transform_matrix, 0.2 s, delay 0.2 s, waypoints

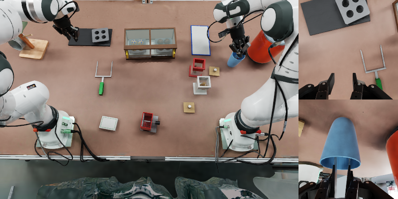R 408 -579 133, -68 -41 -61, 53 -85 -2, 33. L 427 416 241, 0 0 -100, -25 -97 0, 41. Camera -234 -27 1034, 36 1 -93, 1 -100 -1
right matrix: 0.509 0.533 -0.676 0.408 0.343 -0.846 -0.409 -0.579 -0.790 -0.024 -0.613 0.133; gripper: 0.033
left matrix: 0.968 -0.250 0.000 0.427 -0.250 -0.968 0.005 0.416 -0.001 -0.005 -1.000 0.241; gripper: 0.041

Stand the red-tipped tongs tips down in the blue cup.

right matrix: 0.510 0.522 -0.684 0.407 0.342 -0.853 -0.395 -0.576 -0.789 -0.032 -0.614 0.121; gripper: 0.032
left matrix: 0.968 -0.250 0.001 0.427 -0.250 -0.968 0.002 0.416 0.001 -0.003 -1.000 0.241; gripper: 0.040
